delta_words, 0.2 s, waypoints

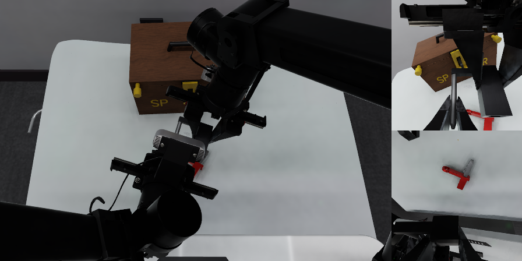R 12 544 243, -31 91 -27, 94 26 -22, 26. L -39 541 228, 14 32 94, 94 25 -22, 7. Camera 691, 0 90 43, 100 0 0

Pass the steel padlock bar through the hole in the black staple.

R left 2 down 1 away 1 tipaway 0 close 12 L right 4 up 4 away 1 tipaway 1 tipright 2 open 17
